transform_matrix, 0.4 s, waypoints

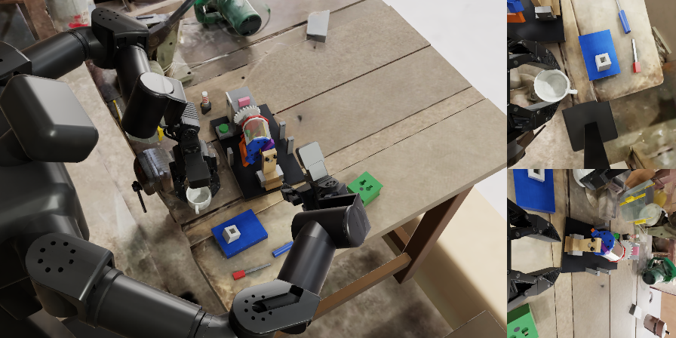R 536 -103 102, 10 68 -73, 100 -7 7, 50. L 319 5 69, -4 -16 -99, -97 26 0, 60. Camera 103 -640 1211, 27 47 -84, 87 -49 0
right matrix: -0.001 0.995 0.099 0.536 0.729 -0.068 0.681 -0.103 0.684 0.073 -0.726 0.102; gripper: 0.050
left matrix: -0.252 -0.967 -0.043 0.319 -0.953 0.256 -0.164 0.005 0.169 -0.001 -0.986 0.069; gripper: 0.060

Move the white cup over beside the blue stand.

right matrix: -0.001 0.995 0.100 0.536 0.729 -0.068 0.681 -0.103 0.685 0.073 -0.725 0.102; gripper: 0.051
left matrix: -0.253 -0.966 -0.042 0.304 -0.952 0.257 -0.169 -0.002 0.174 -0.003 -0.985 0.055; gripper: 0.019
